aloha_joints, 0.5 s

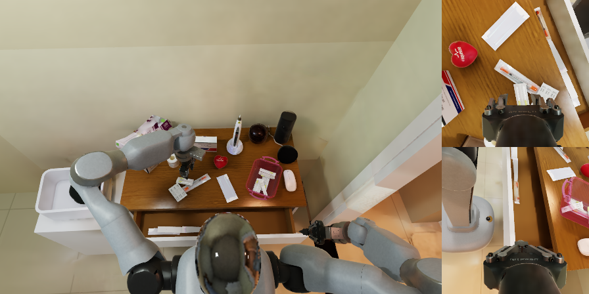R joints -44 -47 -42 132 26 27 -24, 178 -344 62, 26 46 -85, 96 -8 25, 0. L joints 127 58 -80 -96 -37 25 66, 459 133 89, -2 -2 -100, -91 42 1, 52. Camera -100 25 1240, 52 -3 -85, -5 -100 1
[2.216, 1.005, -1.398, -1.675, -0.641, 0.438, 1.158, 0.51, -0.763, -0.812, -0.735, 2.310, 0.452, 0.468, -0.413, 0.00]

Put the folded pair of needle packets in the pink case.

[2.144, 0.920, -1.301, -1.699, -0.710, 0.568, 1.105, 0.50, -0.763, -0.812, -0.735, 2.310, 0.452, 0.468, -0.413, 0.00]
